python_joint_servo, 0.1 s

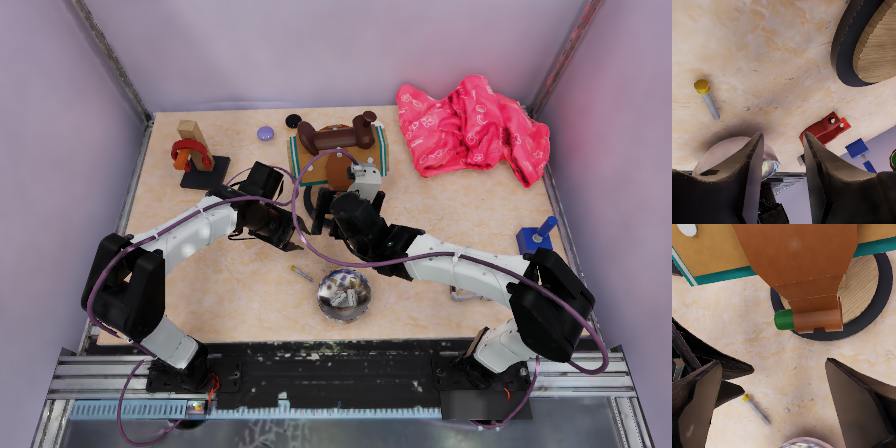R joints 54 84 54 0 30 39, 305 -2 163, 83 31 -46, 15 -92 -35, 87. L joints -28 92 61 -38 10 -88, 286 81 84, 23 -32 -92, 81 -46 37, 30. Camera -161 -26 951, 49 2 -87, 0 -100 -3
right.servo_j([0.937, 1.473, 0.945, -0.001, 0.516, 0.675])
right.gripper.move(0.087)
left.servo_j([-0.482, 1.601, 1.068, -0.658, 0.173, -1.538])
left.gripper.move(0.030)

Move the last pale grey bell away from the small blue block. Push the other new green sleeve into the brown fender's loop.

right.servo_j([0.981, 1.595, 0.995, 0.017, 0.764, 0.418])
right.gripper.move(0.088)
left.servo_j([-0.430, 1.786, 1.201, -1.025, 0.250, -1.449])
